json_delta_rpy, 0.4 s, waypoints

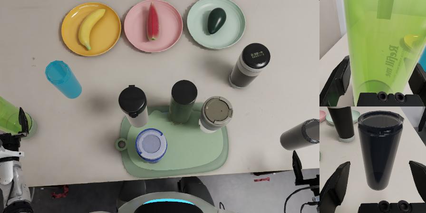R 173 -386 123, 98 8 -18, 8 -100 -1, 82. L 284 427 135, 98 19 -4, 19 -98 0, 72. Camera 76 16 939, 27 0 -96, -1 -100 0

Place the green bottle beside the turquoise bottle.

{"right": {"position": {"x": -7.3, "y": -6.7, "z": -3.2}, "rotation": {"roll": -0.4, "pitch": 1.6, "yaw": -1.2}, "grip": 1.00}, "left": {"position": {"x": 1.5, "y": 2.4, "z": 8.9}, "rotation": {"roll": 0.4, "pitch": -1.6, "yaw": 0.5}, "grip": 0.38}}
